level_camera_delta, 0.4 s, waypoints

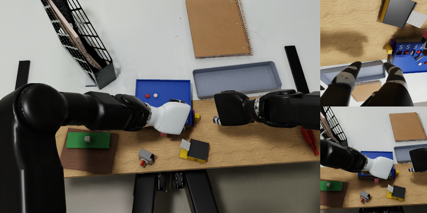R 173 767 324, -8 94 34, -100 -9 0, 38, tips 9 42 211, 14 94 203, -3 54 137, -25 64 135, -47 75 135. L 31 816 329, 4 98 21, 99 -2 -14, 14, tips 9 59 193, 17 127 184, 25 88 133, 47 95 126, 69 106 120. Camera 891, 0 91 42, 100 0 0

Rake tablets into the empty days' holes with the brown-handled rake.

R500500500500500500498t500500500i500500500 L460498543501493499486t500500500
